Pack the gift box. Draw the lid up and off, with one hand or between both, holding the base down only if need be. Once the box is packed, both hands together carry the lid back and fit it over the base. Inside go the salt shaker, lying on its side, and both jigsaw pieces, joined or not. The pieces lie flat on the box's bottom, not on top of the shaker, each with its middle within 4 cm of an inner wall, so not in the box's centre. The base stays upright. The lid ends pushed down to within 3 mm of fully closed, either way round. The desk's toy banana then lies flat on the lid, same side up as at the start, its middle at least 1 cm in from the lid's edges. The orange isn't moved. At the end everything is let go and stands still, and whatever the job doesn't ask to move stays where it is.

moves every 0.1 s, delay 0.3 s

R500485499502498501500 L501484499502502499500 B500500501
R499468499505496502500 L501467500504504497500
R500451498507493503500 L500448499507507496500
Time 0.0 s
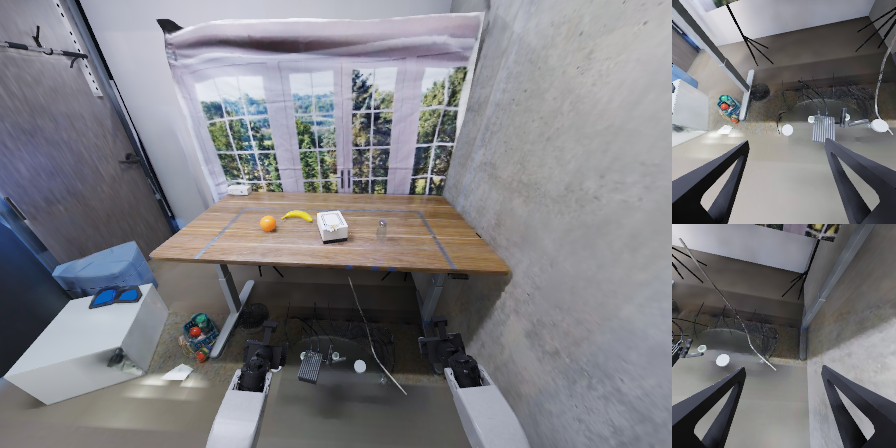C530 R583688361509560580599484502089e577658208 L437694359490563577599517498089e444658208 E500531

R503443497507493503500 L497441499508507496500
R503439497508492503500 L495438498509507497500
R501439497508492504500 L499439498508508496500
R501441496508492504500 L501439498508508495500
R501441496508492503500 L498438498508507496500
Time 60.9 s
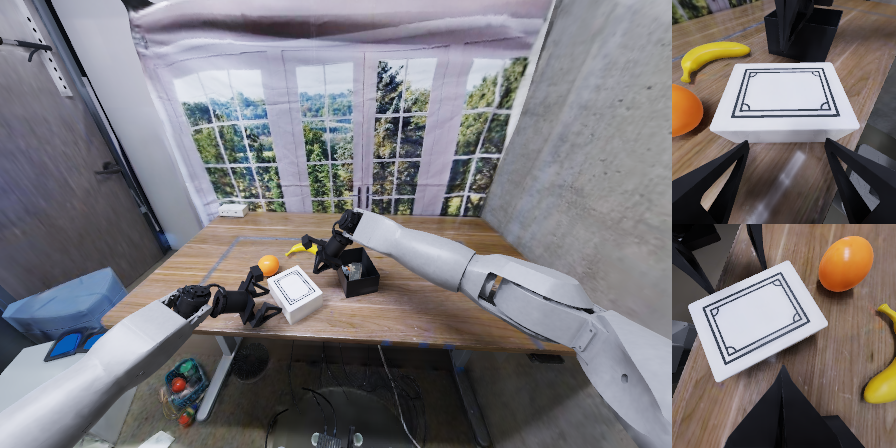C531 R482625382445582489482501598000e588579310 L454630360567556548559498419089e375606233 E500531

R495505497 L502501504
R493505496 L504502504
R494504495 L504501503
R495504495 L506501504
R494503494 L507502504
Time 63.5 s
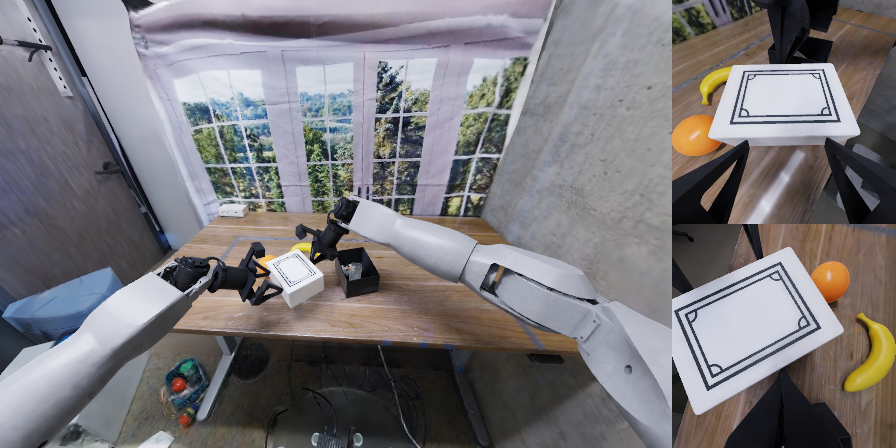C531 R481612383447585495486498599000e589574312 L457612363567558546558498418089e376602242 E500531

R527486497499504501500 L540487519504508497500e517500533
R517492495e517503495 L531490514504506497500
R517493495499502502500e517504494 L532488515504507497500
R521496496500503501500 L536492514504508497500
R517499495499502500500 L533491513504507497500
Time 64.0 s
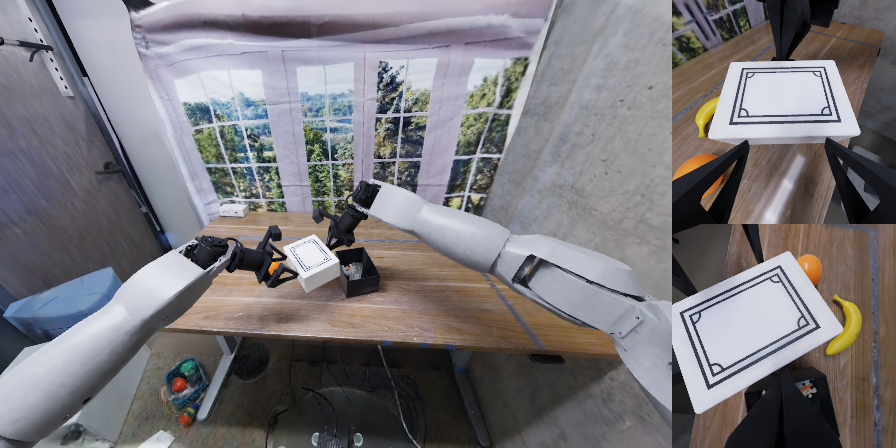C531 R495602387448585502496495600000e600569310 L469604369572556541549500413089e381601254 E500531

R520498496499502500500 L536489513504507496500
R521496497500504501500 L538491514504508497500
R517496495 L533488513504507497500
R520498495499502501500 L536489512504508497500
R521497497499503501500 L537491513504508497500
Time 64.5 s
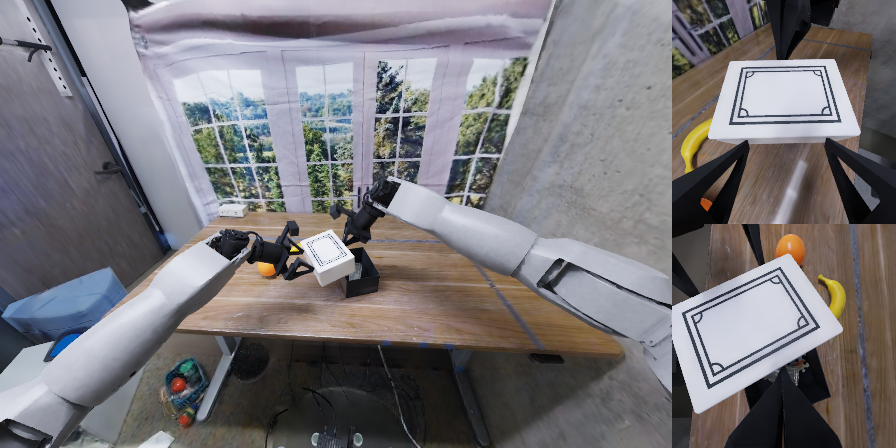C531 R508600391450586511505491599000e609569307 L481604376577553536541502409089e389603264 E500531

R517498496499503501500 L534491512504507497500
R514499496499502501500 L533491510504506497500
R510500495499501501500 L528492509503506497500
R508500495499501501500 L526493508503506497500
R506500494499500501500 L524494506502505497500
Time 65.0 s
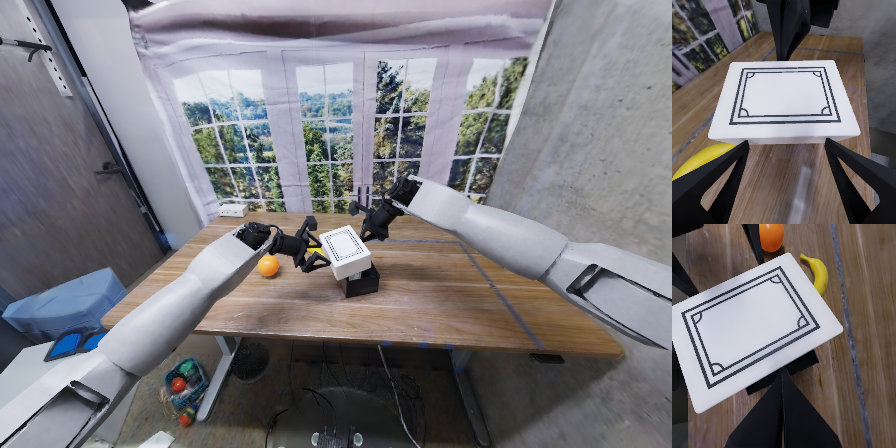C531 R522599394452586518515488598000e618569303 L494603382581550530531506405089e398604274 E500531

R501500493499499501500e507494497 L520493503502504498500
R496503493e504495499 L515496502502503498500
R493504491498498502500 L513498500502502498500
R491503492498497502500 L511501500
R491505491498497502500 L511503500
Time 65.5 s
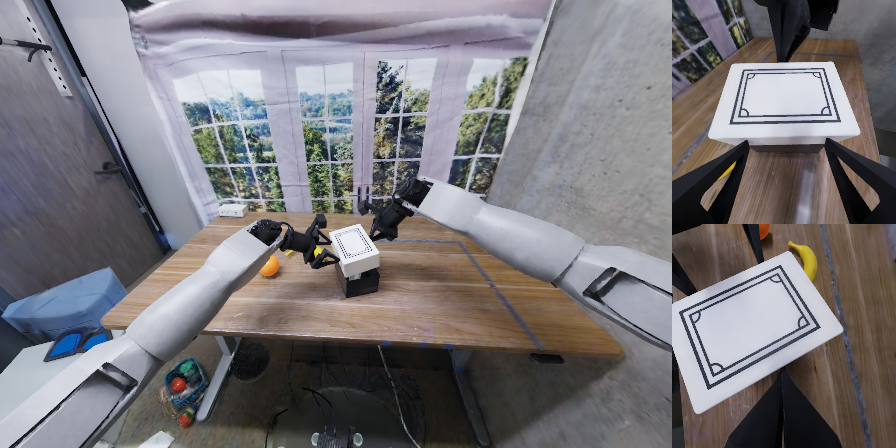C531 R530600396455586522520486597000e622569301 L500604386584548526526507404089e404604279 E500531

R491506492498497502500 L511505500
R491506491498497502500 L511505500
R490504491497497502500 L511502499
R489501491498497502500 L510499499
R489499491498497503500 L509497499
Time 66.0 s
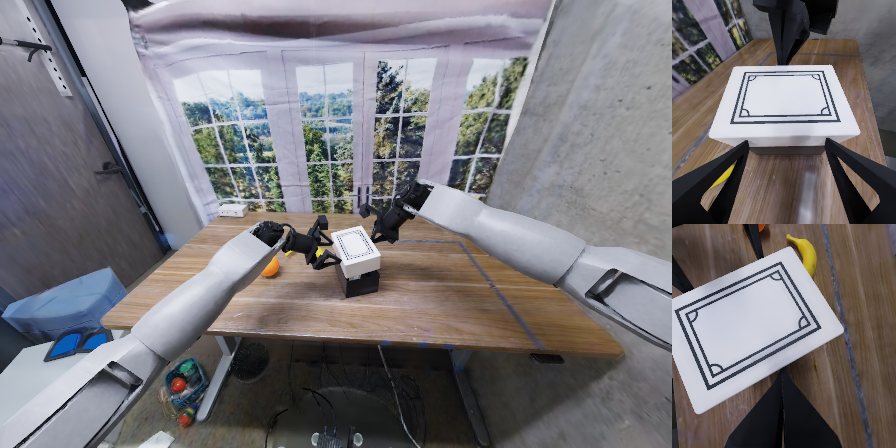C531 R531602396455586523521485597000e623569300 L501606387584548526525507404089e405605280 E500531

R488499490498496503500e500496501 L508497498
R488499490497496502500e499495501 L508497498
R489498490497496502500 L509496498
R488496490498497502500 L509495499
R487496491498497502500 L508496499
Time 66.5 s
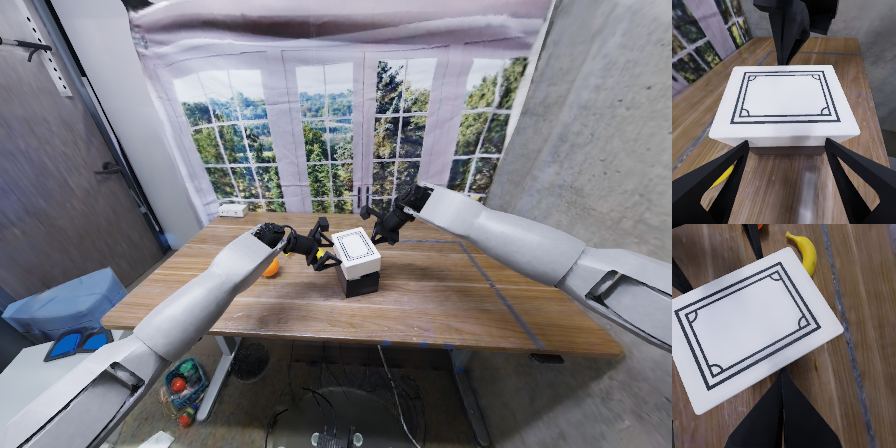C531 R531604397455586523521485597000e623569300 L502607387584548526526507404089e405605280 E500531

R487497491498497502500 L508496499
R487497491498497502500 L508495499
R488497491498497502500 L508496499
R487498488498498502500 L507498497501503498500
R486500485499500501500 L506500495502505498500
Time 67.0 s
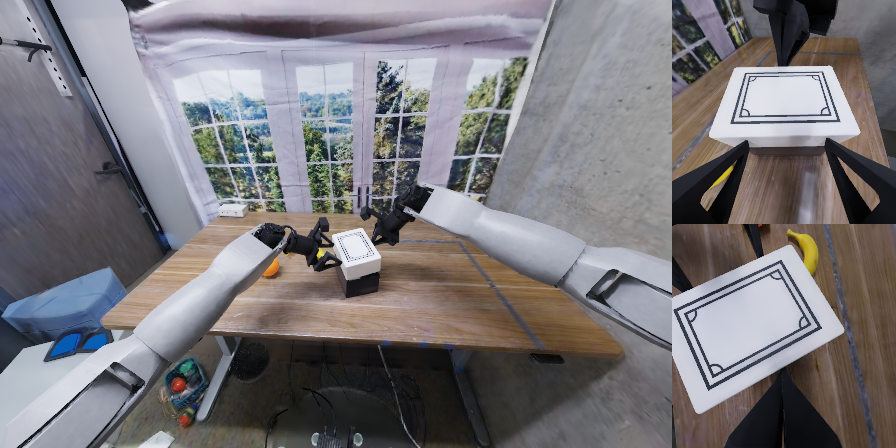C531 R532604396455587523521486597000e623569300 L502607386584548526525507404089e405605280 E500531

R487505485 L506504495502504498500
R488510486498498502500 L507508496501503499500
R489510490497497502500 L509508497
R490508492498497503500 L509506499
R491503495498497503500e499494502 L510501502
R491501496498497502500e499492503 L511499503
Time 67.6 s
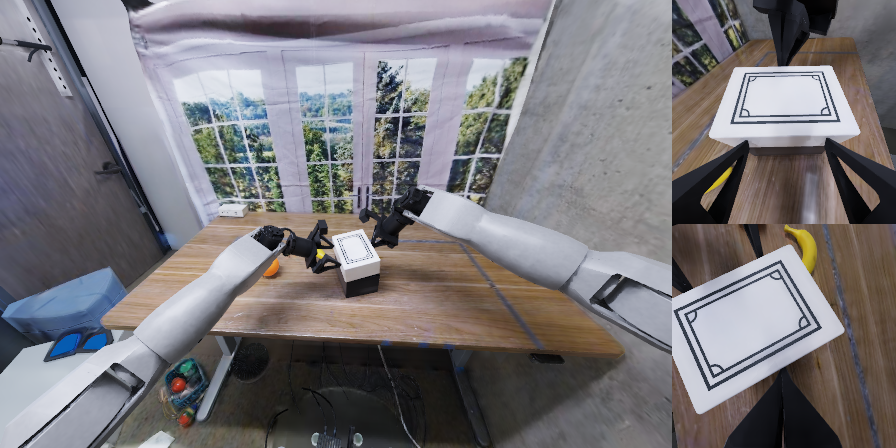C531 R531606395457587525524484596000e624570299 L501609386585547524522509403089e405606279 E500531

R493499496497497502500 L512496503
R492497497497497503500 L512494503500501499500
R490502496496497504500 L511497502499501501500
R490503495496497505500 L510498501498501502500
R489504495496497505500 L509498501498501502500
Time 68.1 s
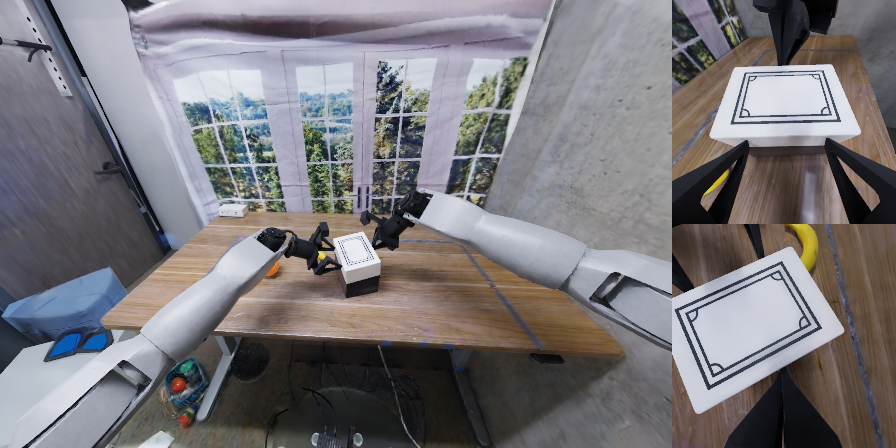C531 R533608396457587524524485596000e624569299 L502611388585547523522508403089e407606280 E500531

R490504495495497506500e497499502 L510498501498501502500
R490504495495497505500e497498503 L510498501497501502500
R489503495496497505500 L510498501497501502500
R489501495496497505500 L509496501498501502500
R489502495495496505500 L509497501498501502500
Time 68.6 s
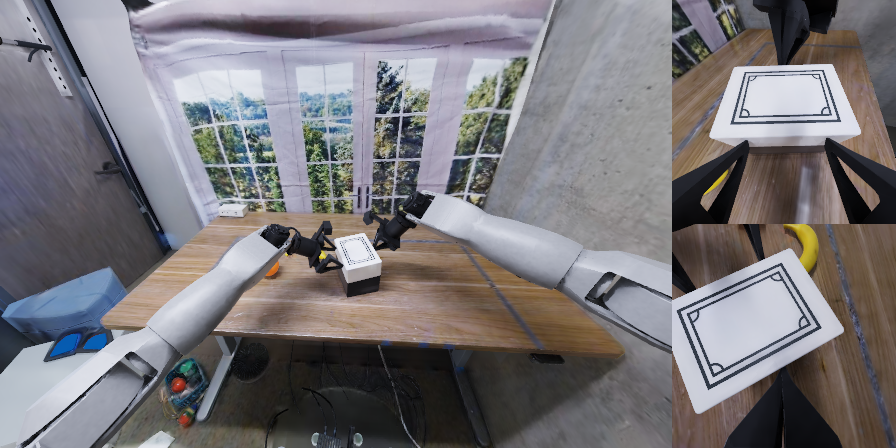C531 R534611397452585520525491596000e624570299 L503613389583552521522504402089e408604283 E500531

R489503495495496505500 L509498501498501502500
R489503495496497505500 L509498501498501502500
R488504494497497505500 L509500500
R488505493497497504500 L508502500499501500500
R487505493497497502500 L507504499
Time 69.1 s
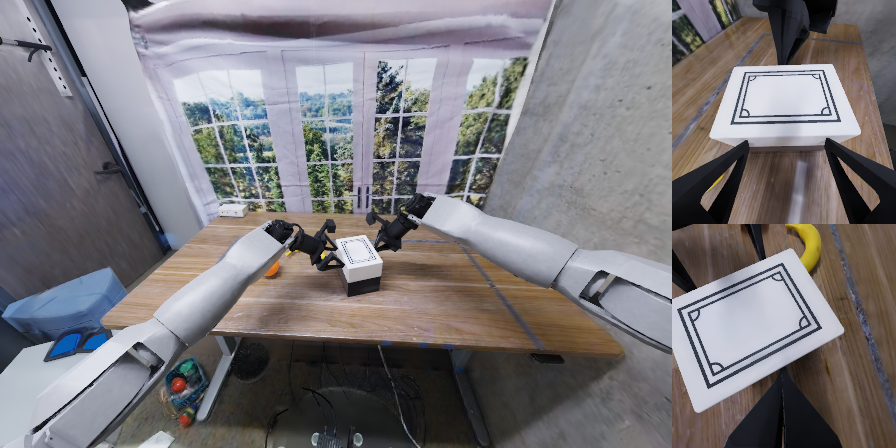C531 R535613399448584516524497597000e623570300 L504613390581556518522500402089e410602286 E500531

R486504492498497501500 L506505498
R486502492499497501500 L506504498
R486500492499497502500e498496502 L507502498
R486500492499497502500e498496502 L506500498
R487497492498497502500 L507499498
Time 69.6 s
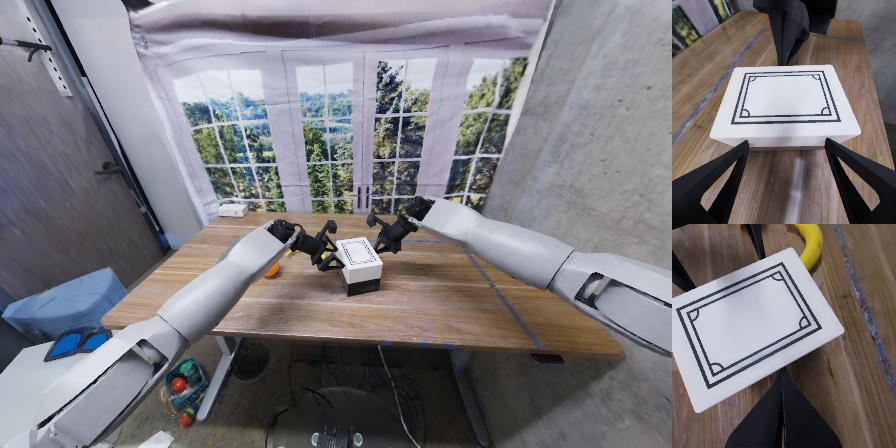C531 R535615399447584514524499597000e622571300 L505614390580558517522499402089e411602286 E500531

R487494492498497503500 L507499498
R487495492498497503500 L507499498
R487495492498497503500 L507499498
R487495492498497503500 L507499498
R487495492498497502500 L507499498
R486502490498497502500 L506505496
R485509488499497503500 L505512494
R484513487499497503500 L504517493
R484515485498497503500 L504518492
R485511486497497503500 L505513493
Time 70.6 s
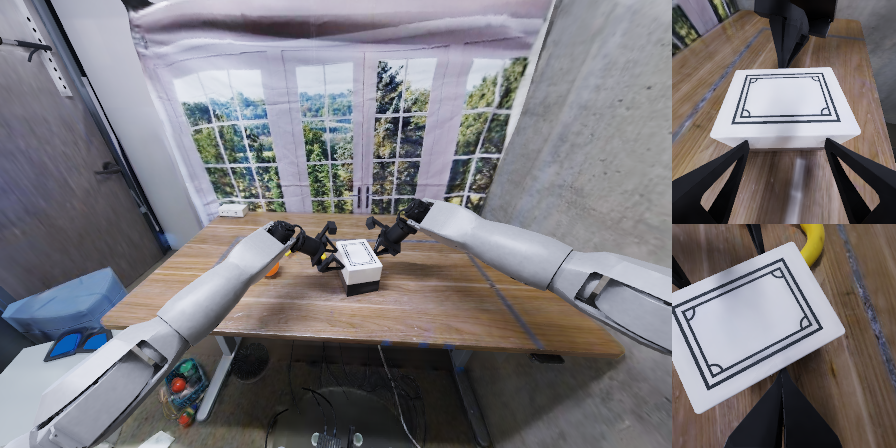C531 R535618399448584515525498597000e622571300 L504616390580557518522500402089e411602286 E500531

R486507488498496503500 L506509495
R487506490498496503500 L506508496
R486504491498497503500 L507507497
R486505491498497502500 L507507497
R487506491498497502500 L507508498
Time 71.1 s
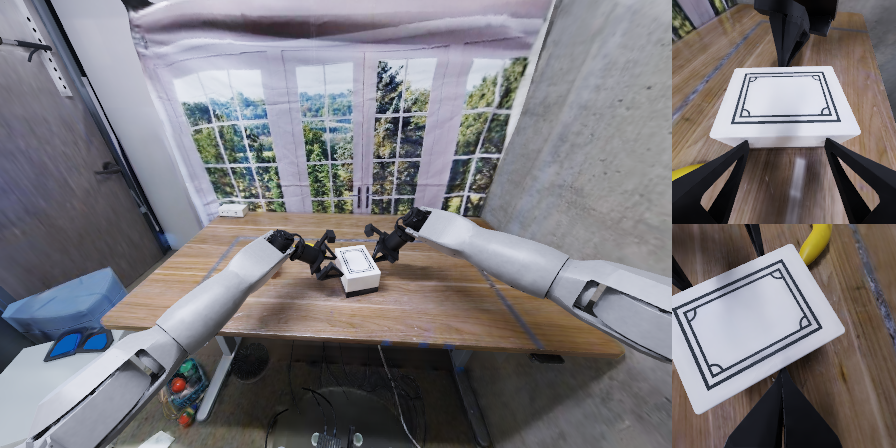C531 R534624397448584515525498597000e622574299 L503622388580558517522499402089e410605283 E500531

R487505492498497502500 L507507498
R487503492498497502500 L507505498
R487503492498497502500 L507503498
R486503492499497502500 L507503498
R487503492499497502500 L507503498
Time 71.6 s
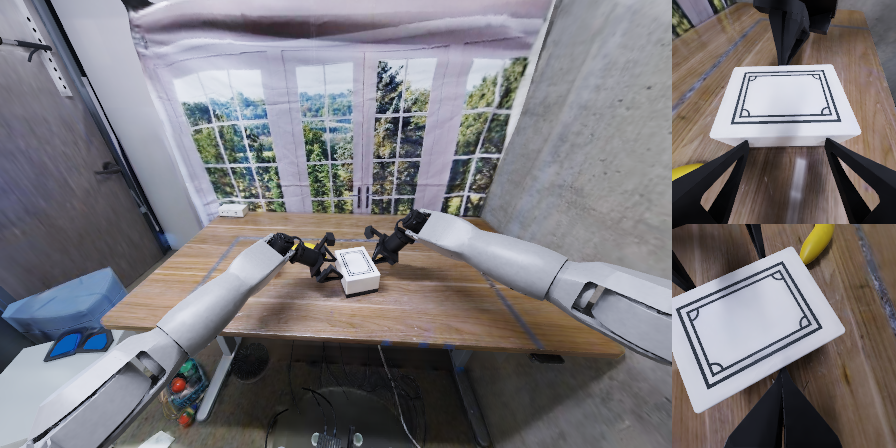C531 R534625397447584515524498597000e622575299 L503624388580557517521499402089e410606283 E500531

R487503492499497502500 L507503498
R487503492498497502500 L507503497
R487503491498498502500 L507503497
R487503491498498502500 L507503498
R490502493499497502540 L505502498
R493501495499497502540 L503501498
R496500496498497502540 L502500498
R495499492496497502538 L500499500
